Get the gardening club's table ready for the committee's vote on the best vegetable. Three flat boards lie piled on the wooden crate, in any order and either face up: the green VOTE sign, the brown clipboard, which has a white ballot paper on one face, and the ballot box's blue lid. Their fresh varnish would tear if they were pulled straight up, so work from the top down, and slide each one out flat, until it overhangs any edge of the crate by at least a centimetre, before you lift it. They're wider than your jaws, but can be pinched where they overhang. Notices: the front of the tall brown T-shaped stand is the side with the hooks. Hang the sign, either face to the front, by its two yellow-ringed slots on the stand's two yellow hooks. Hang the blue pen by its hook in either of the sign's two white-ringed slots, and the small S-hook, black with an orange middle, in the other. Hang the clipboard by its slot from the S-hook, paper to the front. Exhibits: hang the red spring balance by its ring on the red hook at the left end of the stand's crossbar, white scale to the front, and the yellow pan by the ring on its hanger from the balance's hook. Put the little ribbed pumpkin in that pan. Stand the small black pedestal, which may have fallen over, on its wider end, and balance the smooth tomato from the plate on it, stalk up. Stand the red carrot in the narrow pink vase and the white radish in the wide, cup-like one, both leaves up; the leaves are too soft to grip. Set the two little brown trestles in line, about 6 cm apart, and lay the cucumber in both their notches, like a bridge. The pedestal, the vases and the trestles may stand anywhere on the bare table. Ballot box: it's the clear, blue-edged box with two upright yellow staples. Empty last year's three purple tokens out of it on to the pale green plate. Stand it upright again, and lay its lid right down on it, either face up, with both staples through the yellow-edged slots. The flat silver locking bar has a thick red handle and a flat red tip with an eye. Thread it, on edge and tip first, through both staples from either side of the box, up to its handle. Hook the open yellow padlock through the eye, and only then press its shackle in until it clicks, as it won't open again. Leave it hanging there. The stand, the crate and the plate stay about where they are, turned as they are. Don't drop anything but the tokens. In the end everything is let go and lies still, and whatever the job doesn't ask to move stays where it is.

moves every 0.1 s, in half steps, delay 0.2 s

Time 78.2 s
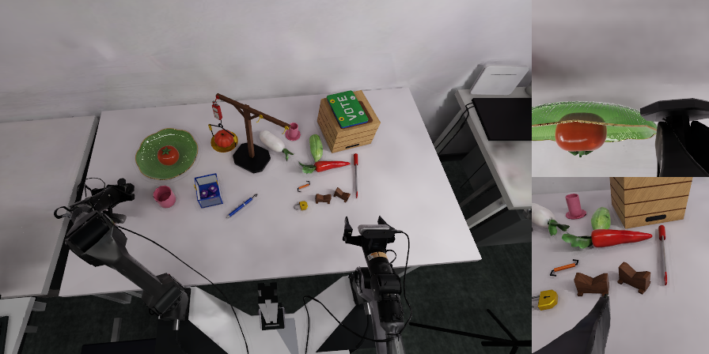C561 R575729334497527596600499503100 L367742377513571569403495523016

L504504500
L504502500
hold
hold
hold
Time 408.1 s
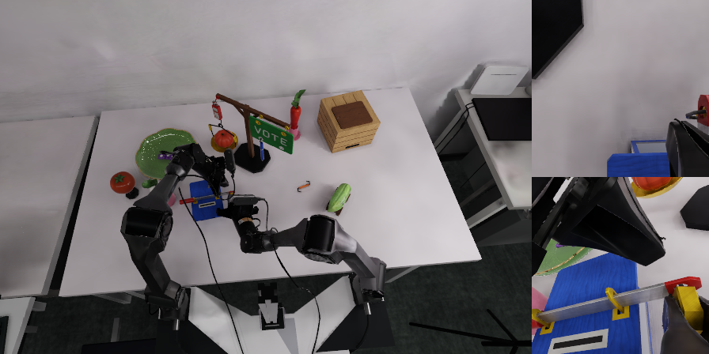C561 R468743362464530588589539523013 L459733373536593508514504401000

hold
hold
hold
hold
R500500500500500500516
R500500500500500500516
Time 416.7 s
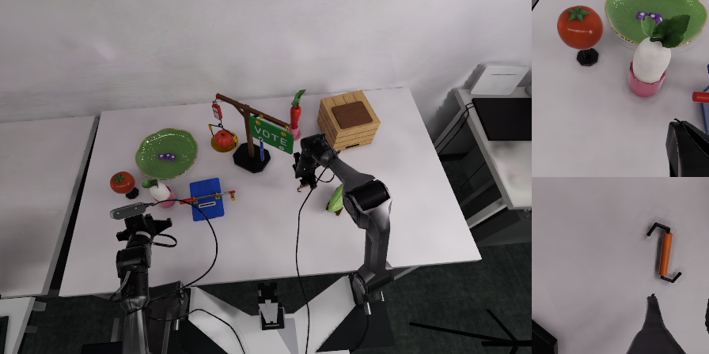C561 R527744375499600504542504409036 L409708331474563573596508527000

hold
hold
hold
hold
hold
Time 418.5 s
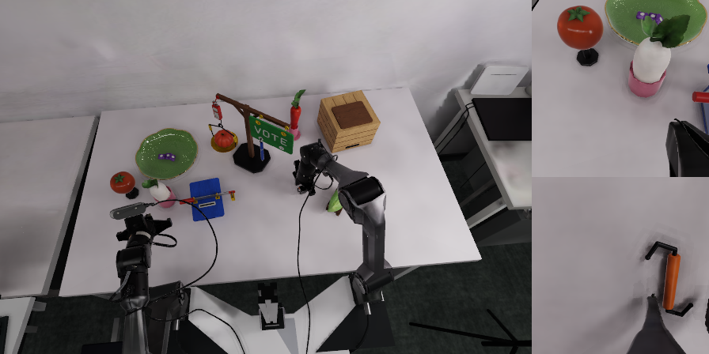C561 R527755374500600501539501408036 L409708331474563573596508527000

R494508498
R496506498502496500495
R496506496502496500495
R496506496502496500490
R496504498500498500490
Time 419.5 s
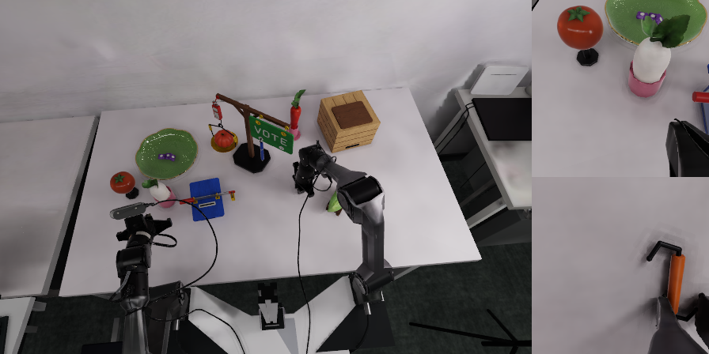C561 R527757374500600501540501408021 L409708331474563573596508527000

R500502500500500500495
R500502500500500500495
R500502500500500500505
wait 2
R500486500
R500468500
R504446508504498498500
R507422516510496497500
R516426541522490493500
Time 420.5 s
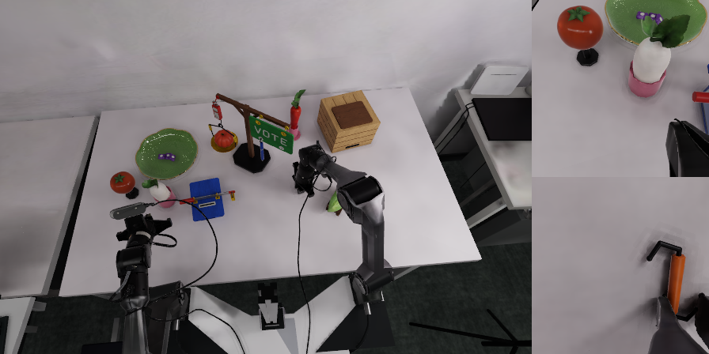C561 R526757374500600501540501408021 L409708331474563573596508527000

R527440562535482490500
R540458572541478488500
R546464577545474486500
R558464571545474484500
R568462566543474484500
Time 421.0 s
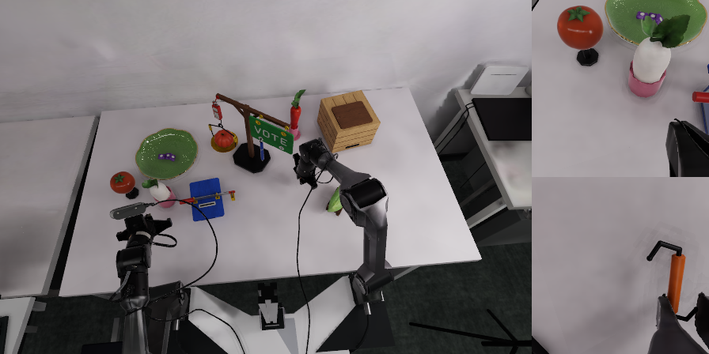C561 R529750382503599517550513414021 L409708331474563573596508527000

R575458556543474484500
R579456548543472484500
R580454538543472482500
R578452532543470482500
R573450524543470482500
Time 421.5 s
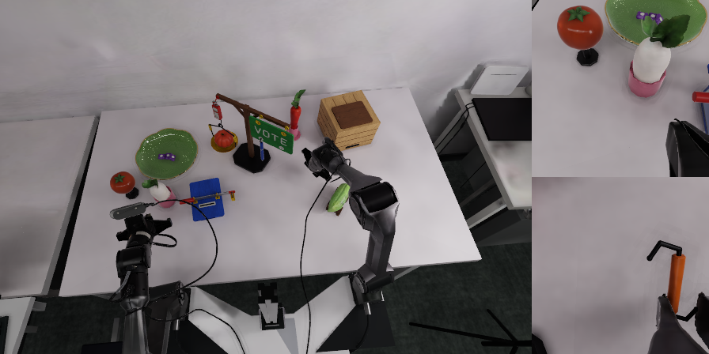C561 R542749391506590543567529431021 L409708331474563573596508527000

R567450520543468484500
R553448515543466486500
R543448512541466488500
R525448511541464488500
R515446511541464490500
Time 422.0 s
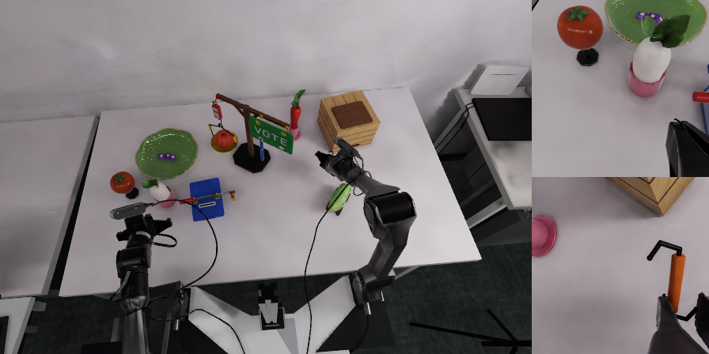C561 R555746394502578563581536453021 L409708331474563573596508527000

R499446512540464492500
R489444513540462494500
R477442517538460496500
R469442516536462500500
R461440518536462502500
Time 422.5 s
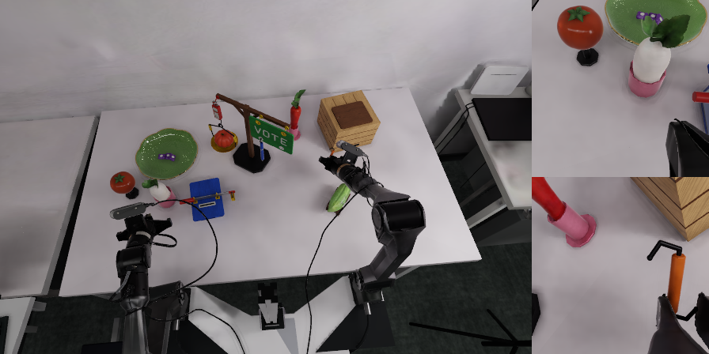C561 R557741396485559579591540488021 L409708331474563573596508527000

R455440520536462504500
R449444519534462504500
R445450517532460504500
R441450517532460504500
R439446519532460504500
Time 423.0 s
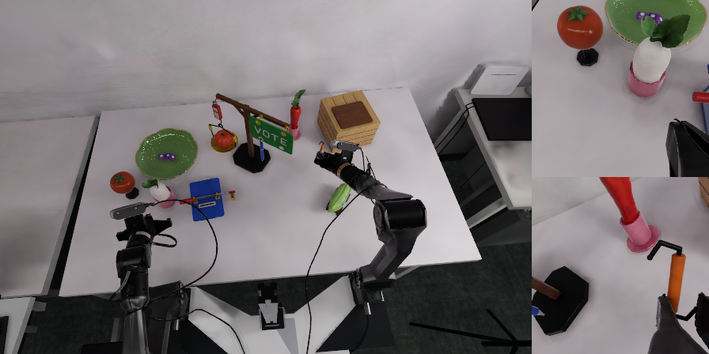C561 R547734399460541582588543521021 L409708331474563573596508527000

R437446517532458506500
R433448514532458508500
R431452510530458508500
R434456506530458508500
R436458504528458508500
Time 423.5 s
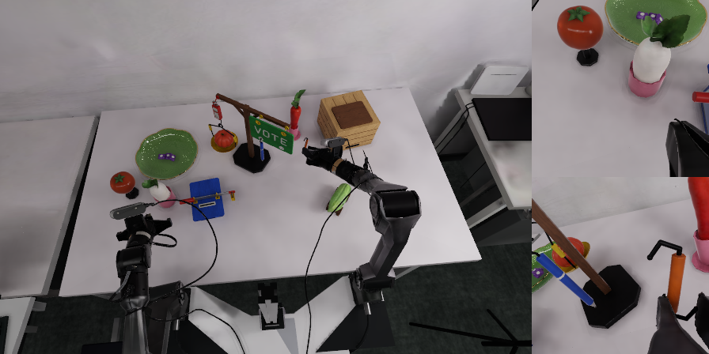C561 R533728402435524572574541553021 L409708331474563573596508527000

R438464499526460507500
R452470499520470505500
R464476492516480503500
R475478489512488503500
R479480489512492501500
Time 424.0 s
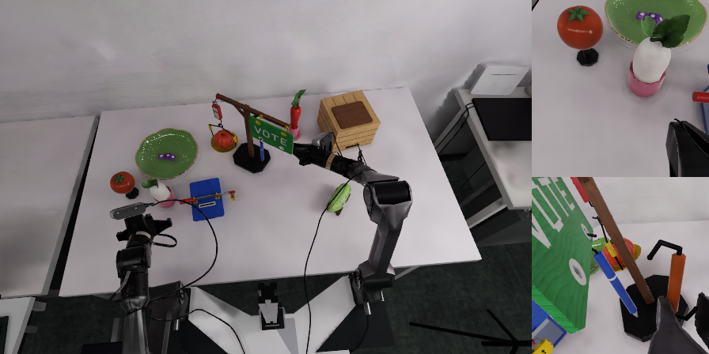C561 R521725403418510556555538574021 L409708331474563573596508527000

R483482489510494501500
R488486491508496500500
R492486494
R494486494
R494486492
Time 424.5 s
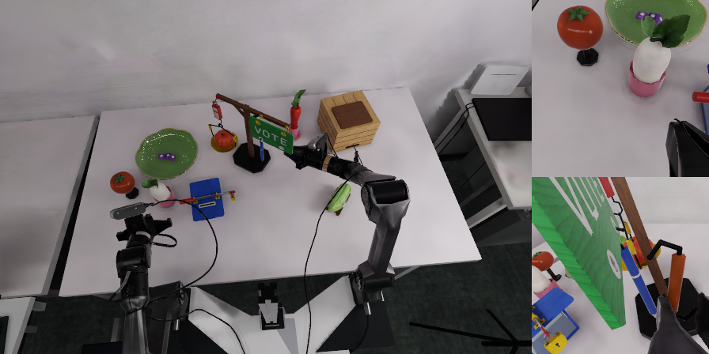C561 R516724399414507550549536579021 L409708331474563573596508527000

R496484494
R498478500506502500500
R502474504506502500500
R504472506508502500500
R504474506508502500500
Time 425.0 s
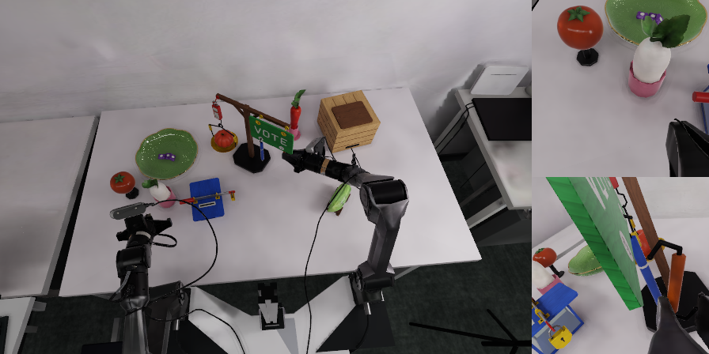C561 R515726397414508550549537579021 L409708331474563573596508527000

R504474506506502500500
R504478506506502500500
R504484506
R502492506
R502496504
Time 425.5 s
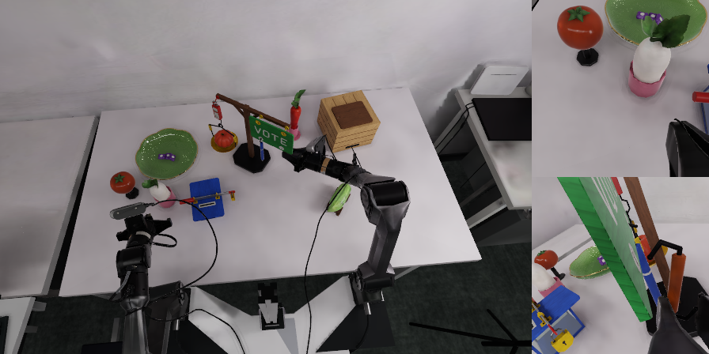C561 R515723397414506550549535580021 L409708331474563573596508527000

R502498504
hold
hold
hold
hold
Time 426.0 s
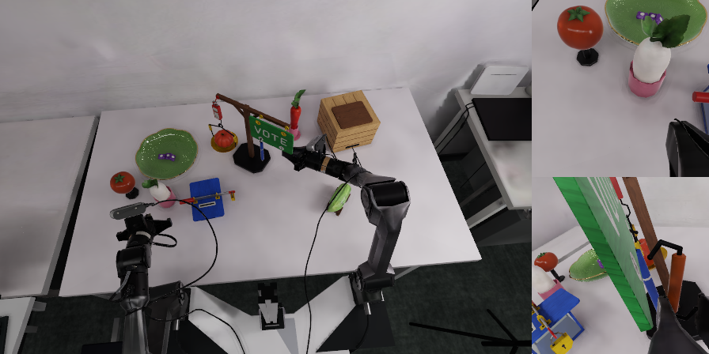C561 R515722398414505550549534580021 L409708331474563573596508527000

R498502496
R496504492
R495504490
R495506488
R493508488
R495508488
R495508488
R495508486
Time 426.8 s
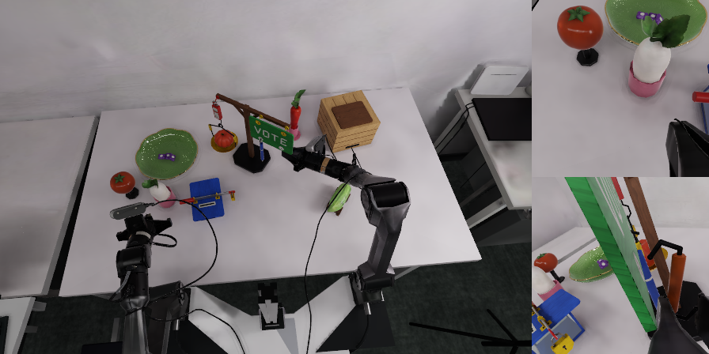C561 R515722397414505551549534580021 L409708331474563573596508527000

R495508486
R495506488
R495506488
R493508488
R493508486
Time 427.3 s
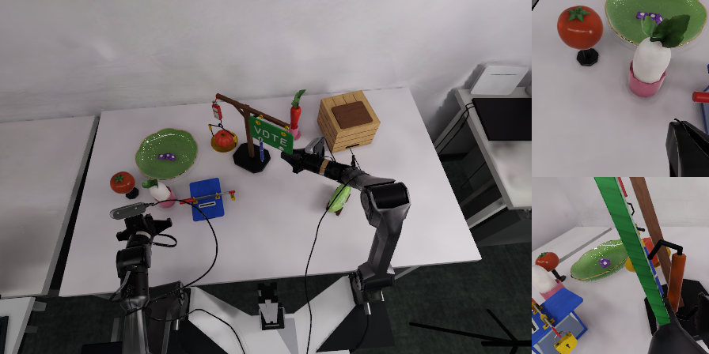C561 R514722396414505551550534580021 L409708331474563573596508527000

R493508486
R497508488
R496508492
R498506494
R498506494
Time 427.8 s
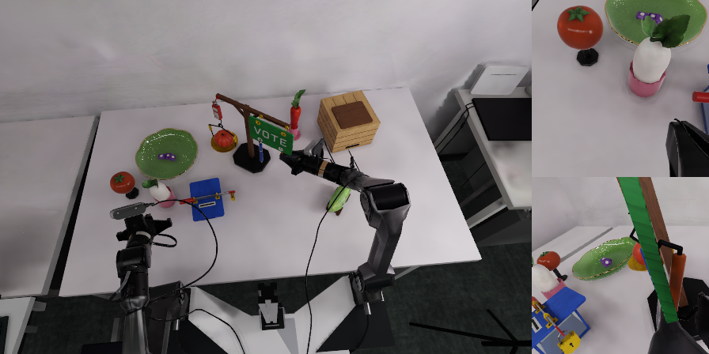C561 R513722394414505551550534580021 L409708331474563573596508527000

R498506494
R498506494
R500504496
R500502498
hold
hold
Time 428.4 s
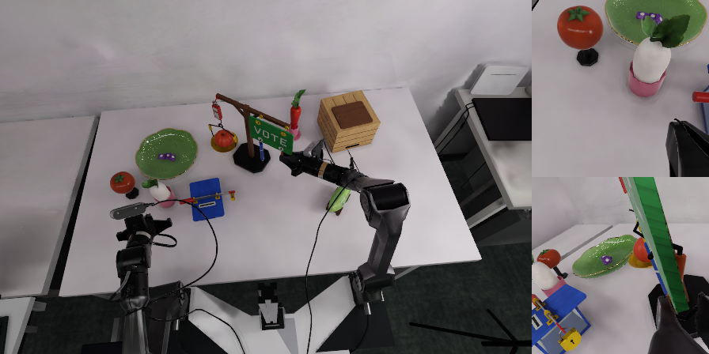C561 R513723393414506551550534580021 L409708331474563573596508527000

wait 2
R500502500
R500504498
R498504498
R498506498
R498506498
R500508500
R502510502
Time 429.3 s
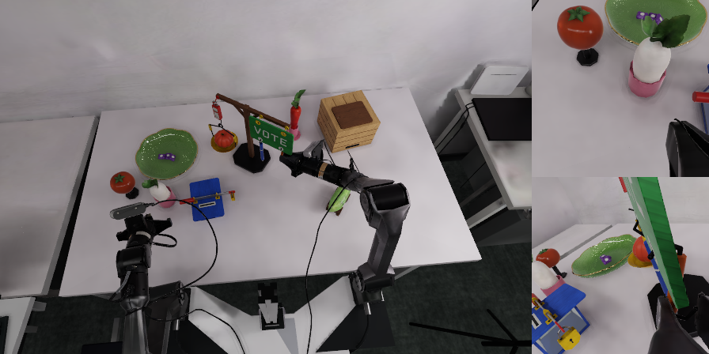C561 R513724393414506551550533580021 L409708331474563573596508527000

R502508502
R502510502
R500508502
R500508502
R502508502
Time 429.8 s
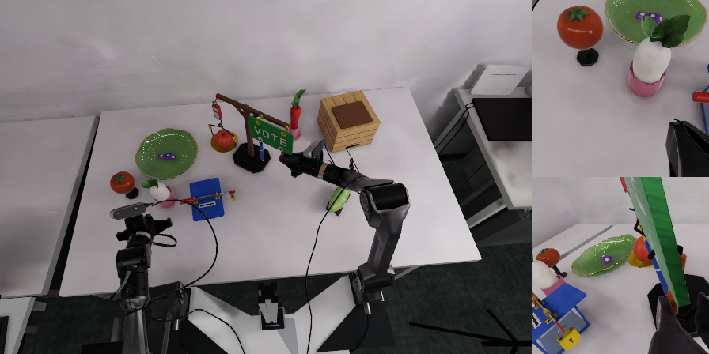C561 R513724393414506551550533580021 L409708331474563573596508527000

R502508502
R502506502
R502504502
hold
hold
hold
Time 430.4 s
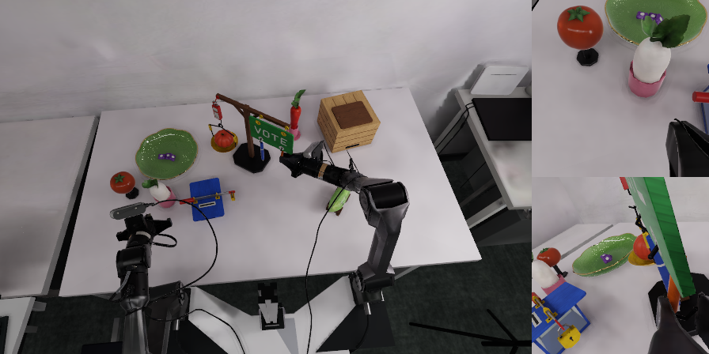C561 R513725393414506551549534580021 L409708331474563573596508527000

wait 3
R500500500500500500518
R500500500500500500518
R500500500500500500511
hold
hold
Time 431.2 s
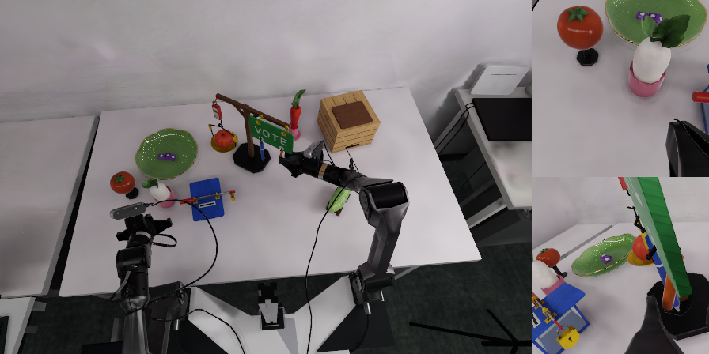C561 R513725393414506551549534580037 L409708331474563573596508527000

hold
R513496491498500498500
R525494483498502496500
R525494483
R525492483
R523494483496502498500
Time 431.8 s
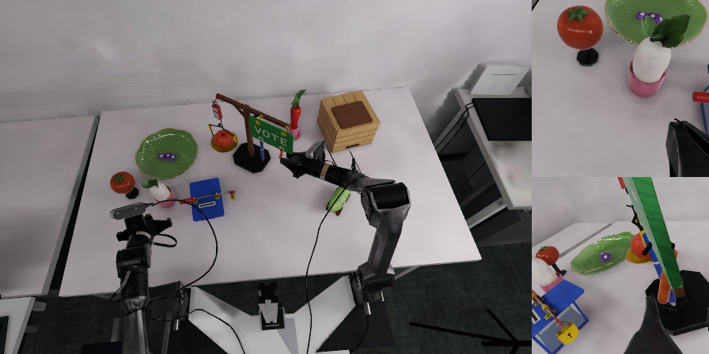C561 R515725392414507551550534580038 L409708331474563573596508527000

R523494481
R519492481496502498500
R517492483
R517492485
R517494487498502498500
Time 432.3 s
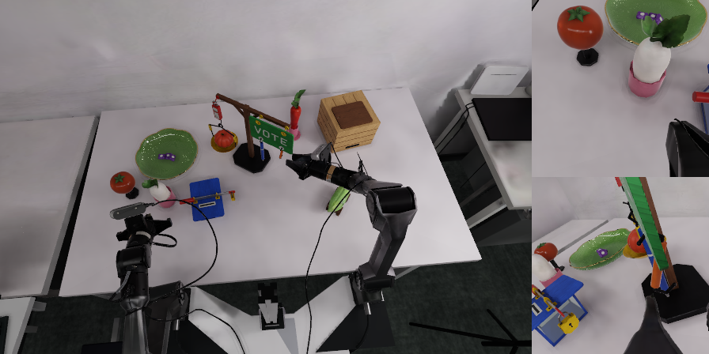C561 R520724390415509552552533579038 L409708331474563573596508527000

R517494487
R511494489
R507496490
R502496492
R500494492
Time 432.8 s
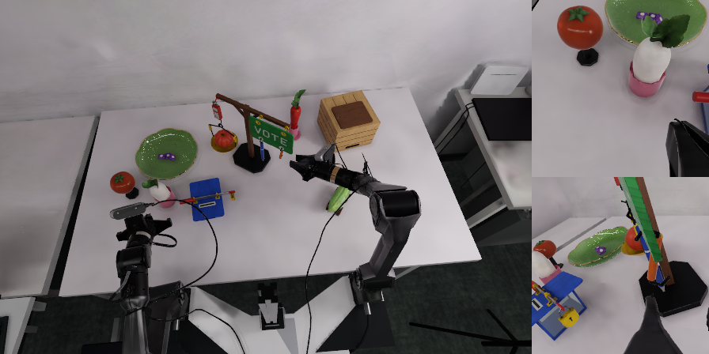C561 R522724389415510552553533579038 L409708331474563573596508527000

R500494494
R500494494
R500496496
hold
hold
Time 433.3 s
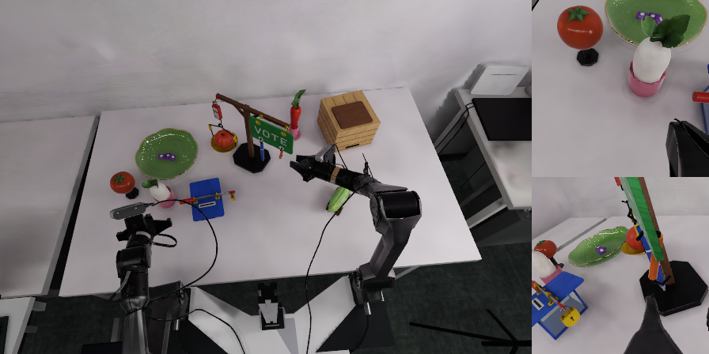C561 R523723388415510552553533578038 L409708331474563573596508527000

hold
hold
R515500525511510491540
R527500550521518479540
R540498568528524469540
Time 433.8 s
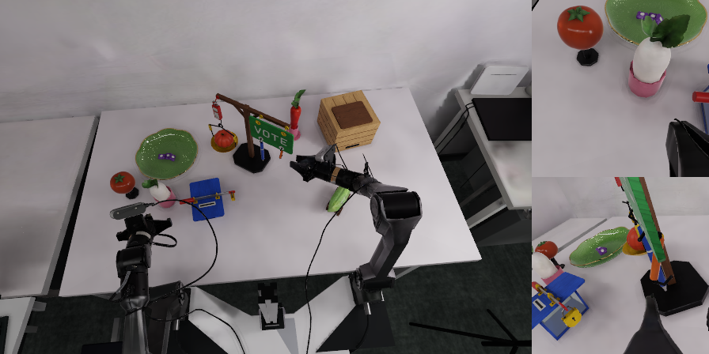C561 R523723388416510553553533578045 L409708331474563573596508527000

R550492579532526466528
R554486577532528466516
R556484573532528464505
R558480569530528464500
R562478568528528461500
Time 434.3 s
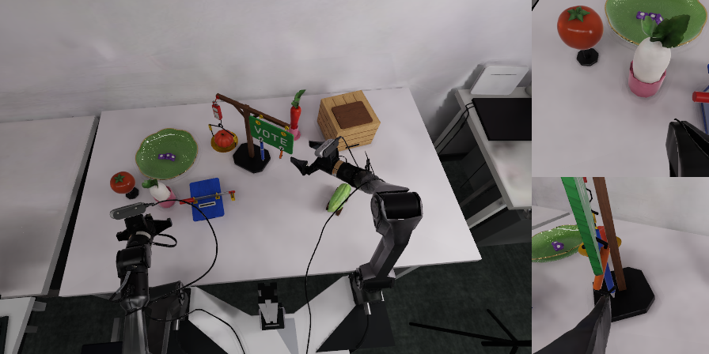C561 R531722399426515565567508574099 L409708331474563573596508527000

R567476562524528459500
R569474556522528459500
R571472550520528459500
R572470546518528457500
R576468540516526457500
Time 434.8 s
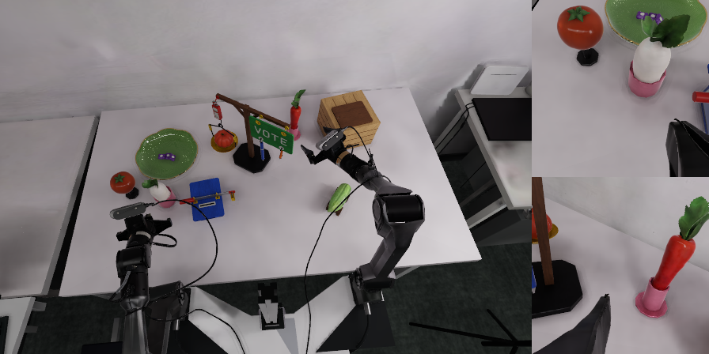C561 R543718410443520580576476561099 L409708331474563573596508527000

R576468536512526457500
R578468530511526455500
R579466524507526454500
R581468516503526454500
R581468512499524454500
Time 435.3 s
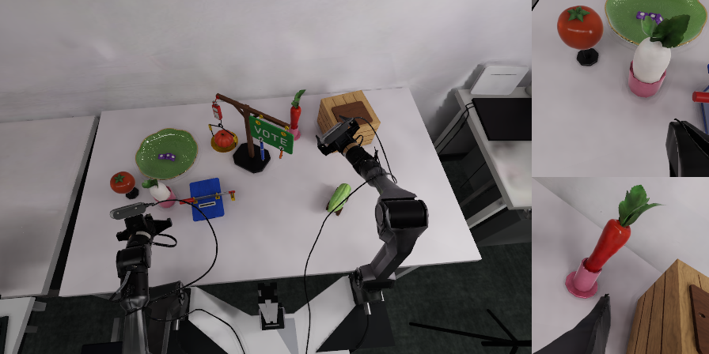C561 R558711416464526589573448545099 L409708331474563573596508527000

R580472506493522454500
R576474500489520453500
R570480496484516455500
R566484494480512455500
R556494493474506459500
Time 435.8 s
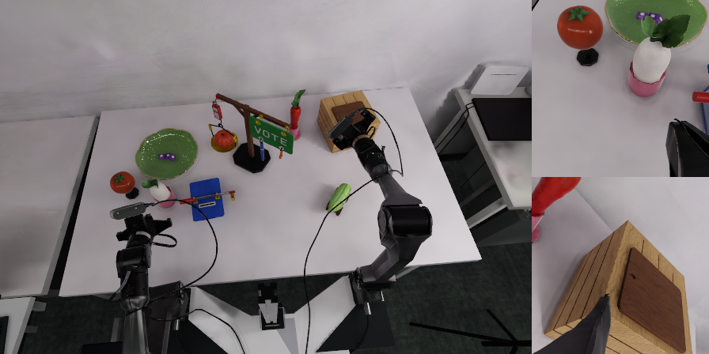C561 R573704417487537592557427538099 L409708331474563573596508527000

R548502495470502458500
R534514500466494462500
R526526505464490468500
R515544517462482470500
R505558524459476474500
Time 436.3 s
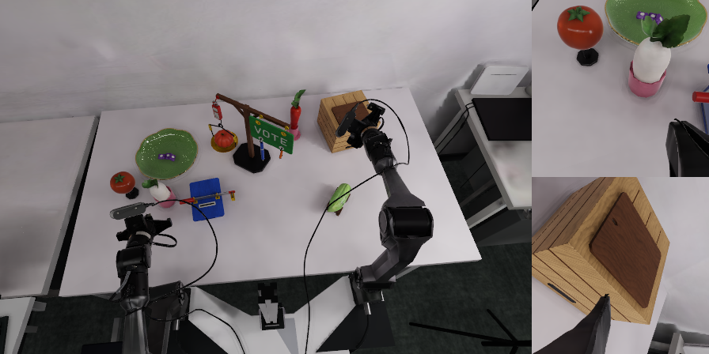C561 R582702417501553585535420550099 L409708331474563573596508527000

R494570536461472478500
R490578541463470482500
R490562532474478491500
R490558528480480493500
R488552527484482497500
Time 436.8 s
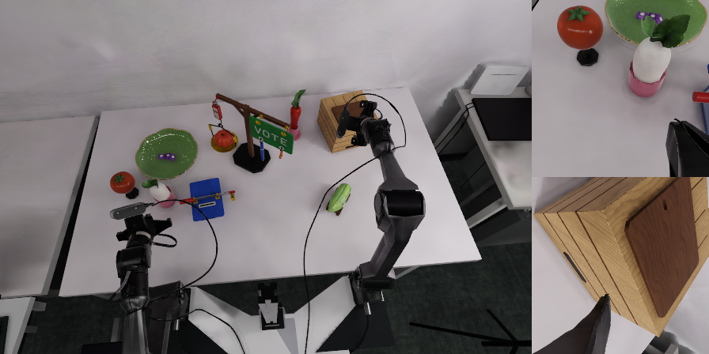C561 R583712424499572570511431571099 L409708331474563573596508527000

R488550529486484497500
R489546523486486497500
R491534516490490499500
R493528512492494500500
R495526510
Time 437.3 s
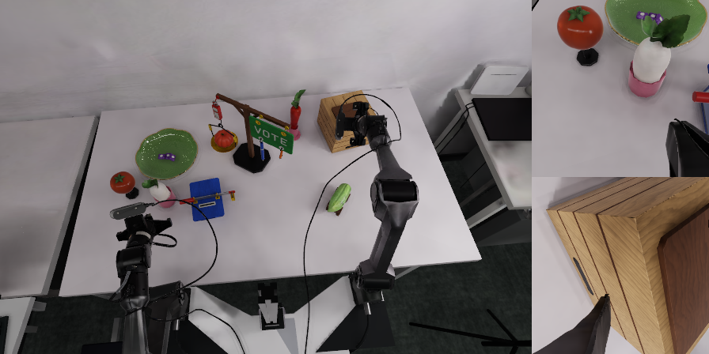C561 R581721429495578563500437578099 L409708331474563573596508527000

R498526508
R496528508
R495526510
R495526512
R495522512
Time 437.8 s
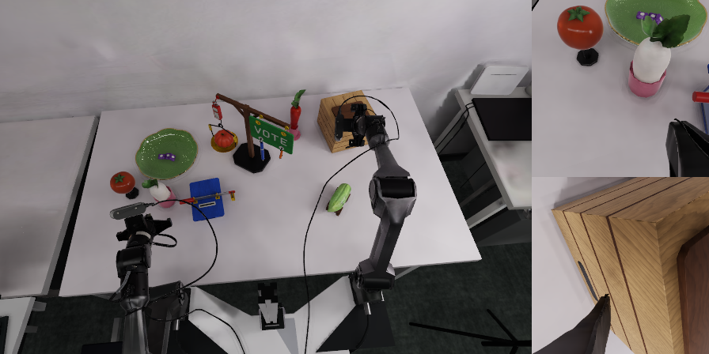C561 R581725431494579560498439580099 L409708331474563573596508527000

R495516510
R496512506
R496508506
R496506506
R496508504
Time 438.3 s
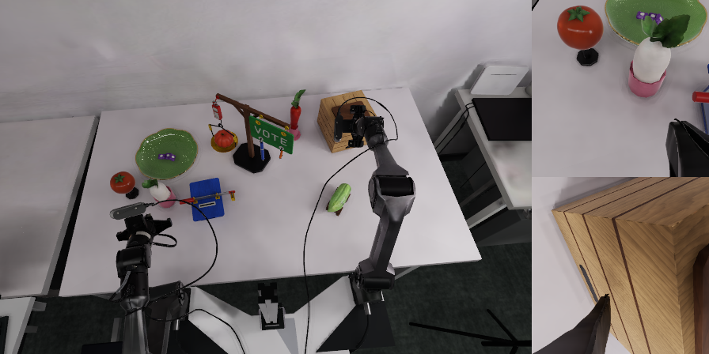C561 R581727431494580560498440580099 L409708331474563573596508527000

R496508504
R496506504
R496502504
R498500504
hold
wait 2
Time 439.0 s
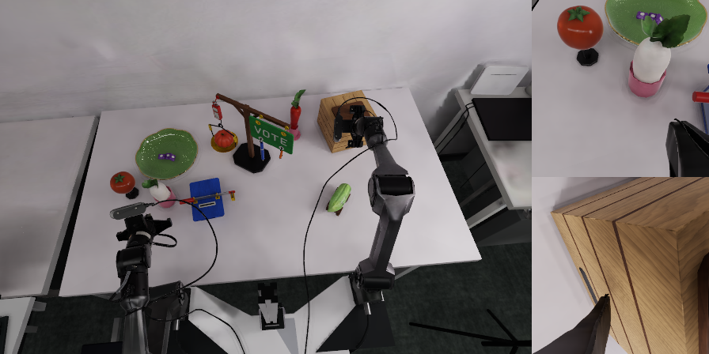C561 R581728432493580560499440580099 L409708331474563573596508527000

hold
R498506500
R496514500
R496520500
R498526498
R498522496
R498518494
R503516482
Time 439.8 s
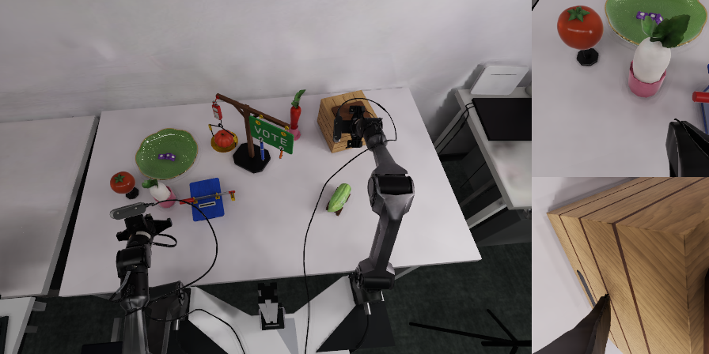C561 R581729433493579561499438579099 L409708331474563573596508527000

R506516472
R508516464
R508516456492498500500
R510516457492500500500
R512516461492500500500
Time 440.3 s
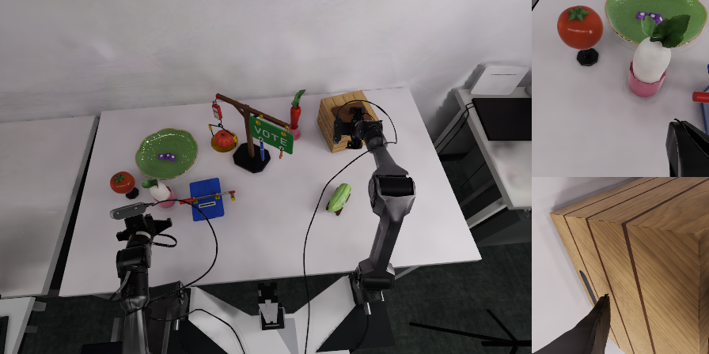C561 R580729431493578563498437578100 L409708331474563573596508527000

R512516465494502502500
R512516465494502502500
R512516465492502500500
R510516464492502500500
R510516468492502500500
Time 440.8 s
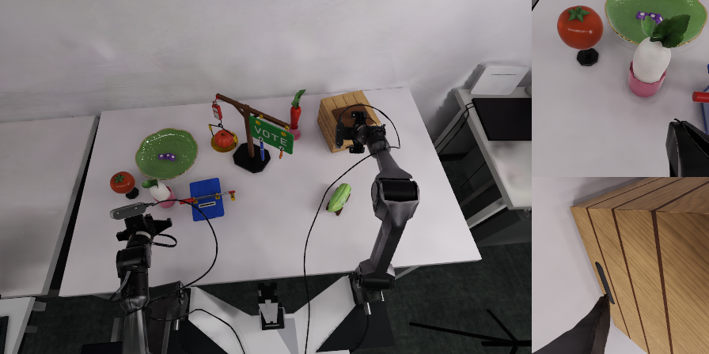C561 R581729427493577563498437578100 L409708331474563573596508527000

R509516474492500500500
R509516480492500500500
R507516482492502500500
R507516482492502502500
R507516482492502502500
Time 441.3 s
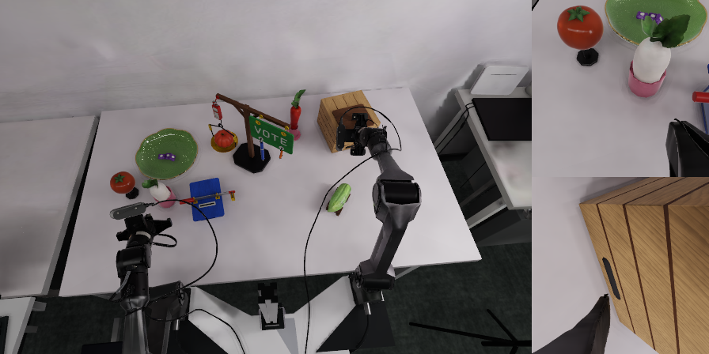C561 R582729425493578563497437578100 L409708331474563573596508527000

R507514482494502502500
R505514486494502500500
R503512490
R502510494
R500510494
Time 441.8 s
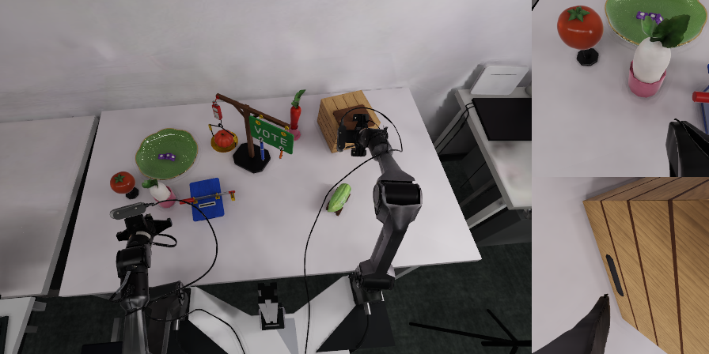C561 R582729424493578562498437578100 L409708331474563573596508527000

R500510494
R500510494
R500510496
R500508496
R500508496
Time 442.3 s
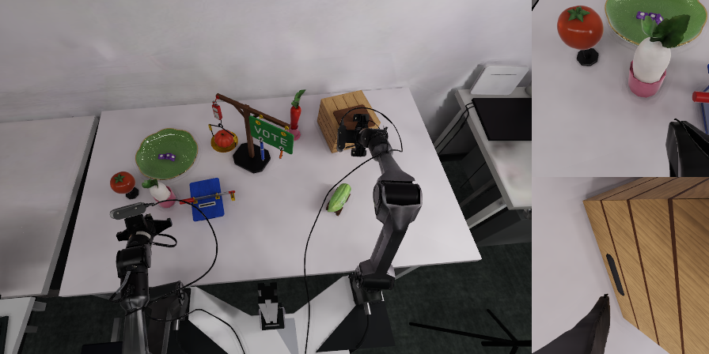C561 R583729423493578562499437578100 L409708331474563573596508527000

R500508496
R500508496
R500506496
R500506496
R500506498
R500506498
R500506498
R500506498
R500506498
R500506498
R500504498
R500504498
R500504498
R500504498
R500504498
hold
R500504498
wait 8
R502502494
R503502488
R503500486
R505500482
R505500482
R505500484
R503500490
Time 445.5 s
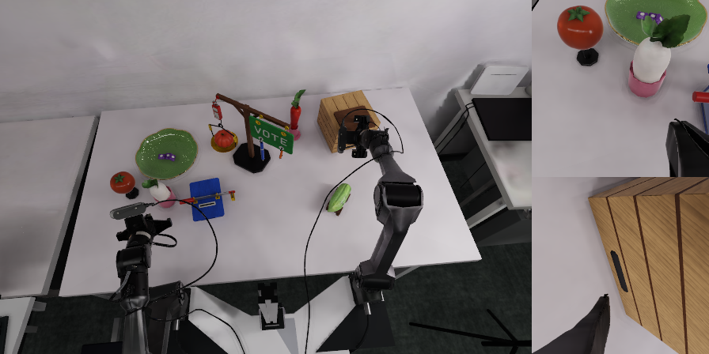C561 R583729422494578562498438578100 L409708331474563573596508527000

R500500494
R500500496
R500500496
R500500496
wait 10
R500482496
R500466496
R500452496
R498440498
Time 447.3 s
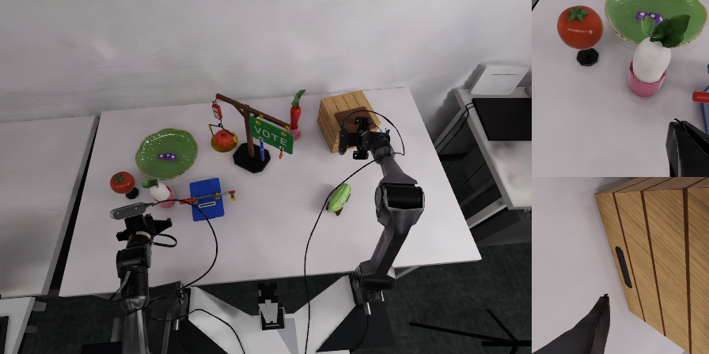C561 R584729420494579562498438579100 L409708331474563573596508527000

R498444506
R497448514510498501500
R497450520516498499500
R497450522516498499500
R497450524518500499500
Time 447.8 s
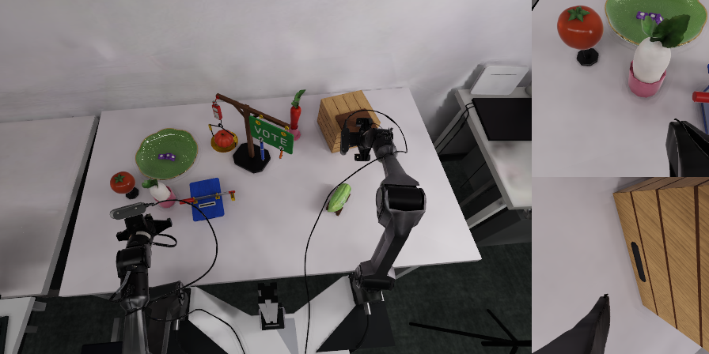C561 R584728417493583555499445583100 L409708331474563573596508527000

R497450524518500499500
R497452522516500499500
R497454522516500499500
R497458522516500499500
R497464520514500499500
R499474516512500499500
